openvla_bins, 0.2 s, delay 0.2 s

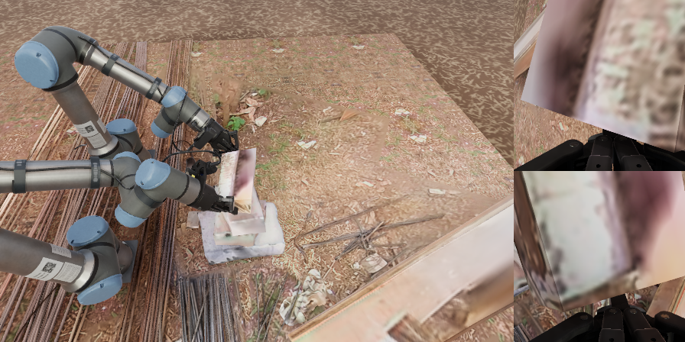R -70 122 952, 62 38 69, 78 -18 -60, 0. L -60 -51 1109, 72 63 31, -70 60 39, 0. Camera 1145, 0 -67 -74

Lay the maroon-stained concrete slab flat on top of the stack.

128 132 132 128 128 128 0 129 132 132 128 128 128 0
